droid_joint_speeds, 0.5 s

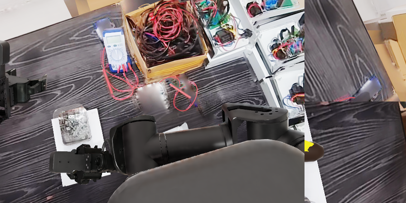R joints -29 -4 86 -88 -38 45 -10, 238 244 83, 16 65 -75, 97 -24 -1, 40. L joints -38 67 -63 -103 77 36 13, 488 286 184, 55 -25 -79, -42 -91 0, 81. Camera 158 30 939, 23 -6 -97, -25 -97 0

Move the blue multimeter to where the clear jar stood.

[-0.04, -0.17, -0.14, -0.47, -0.18, 0.32, -0.15, 0.61, 0.00, 0.00, 0.00, 0.00, 0.00, 0.00, 0.00, 0.25]
